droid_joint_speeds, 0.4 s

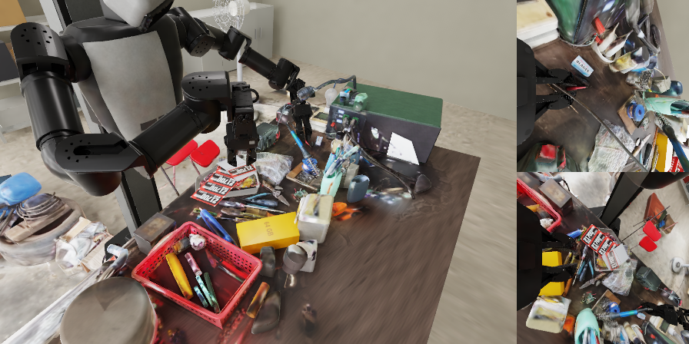R joints -67 -24 71 -114 5 45 90, 335 53 210, -24 29 -93, 76 65 0, 27. L joints 32 66 14 -68 31 0 -53, 319 588 13, 45 -37 -81, -63 -78 0, 10. Camera 762 -529 733, -42 67 -61, 84 54 1

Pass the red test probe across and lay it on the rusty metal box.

[0.00, 0.00, 0.00, 0.00, 0.00, 0.00, 0.00, 0.72, 0.75, -0.10, 0.70, -0.49, 0.03, 0.15, 0.06, 1.00]
